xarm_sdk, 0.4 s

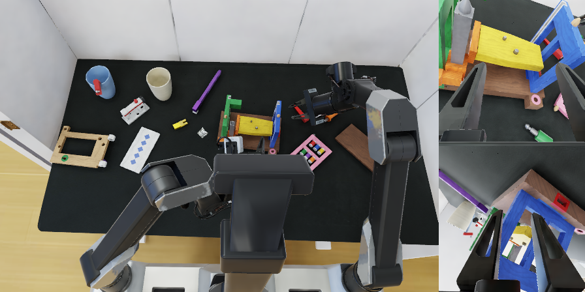R 463 -181 84, 18 64 -75, -87 -25 -43, 30. L 343 -35 126, 92 -26 -30, -13 -91 39, 69. Camera -30 40 968, 39 1 -92, 1 -100 -1
right.set_servo_cartesian([463.2, -180.9, 84.5, -150.1, 30.7, -57.6])
right.set_gripper_position(272)
left.set_servo_cartesian([342.6, -35.4, 125.5, 127.2, -60.6, 40.8])
left.set_gripper_position(621)

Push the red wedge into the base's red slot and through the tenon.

right.set_servo_cartesian([462.7, -200.8, 72.5, -141.7, 8.9, -37.5])
right.set_gripper_position(275)
left.set_servo_cartesian([342.6, -35.4, 125.6, 127.2, -60.6, 40.8])
left.set_gripper_position(625)
